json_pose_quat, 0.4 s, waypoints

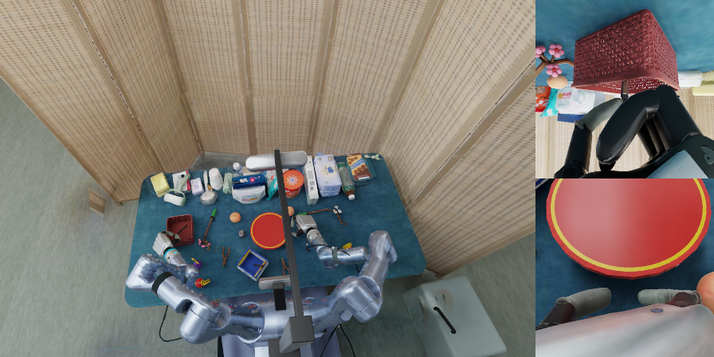R 403 -111 48, 1 64 -77, 100 -1 1, 26, tips -9 93 118, -23 121 144, -32 80 99, -43 85 79, -59 88 69. L 412 445 84, 77 -41 -50, 47 88 1, 3, tips 11 97 110, 34 111 139, 27 81 76, 46 85 70, 60 86 57. Camera -117 35 1324, 54 -3 -84, -8 -100 -2
{"right": {"position": [0.403, -0.111, 0.048], "rotation": [0.239, -0.668, -0.661, -0.245], "gripper": 0.026, "thumb": [-0.009, 0.093, 0.118], "index": [-0.023, 0.121, 0.144], "middle": [-0.032, 0.080, 0.099], "ring": [-0.043, 0.085, 0.079], "little": [-0.059, 0.088, 0.069]}, "left": {"position": [0.412, 0.445, 0.084], "rotation": [0.487, 0.212, 0.839, -0.120], "gripper": 0.003, "thumb": [0.011, 0.097, 0.110], "index": [0.034, 0.111, 0.139], "middle": [0.027, 0.081, 0.076], "ring": [0.046, 0.085, 0.070], "little": [0.060, 0.086, 0.057]}}

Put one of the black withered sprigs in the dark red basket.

{"right": {"position": [0.404, -0.111, 0.048], "gripper": 0.025, "thumb": [-0.009, 0.092, 0.118], "index": [-0.023, 0.122, 0.144]}, "left": {"position": [0.412, 0.445, 0.076], "rotation": [0.486, 0.212, 0.839, -0.119], "gripper": 0.020, "index": [0.034, 0.112, 0.139]}}
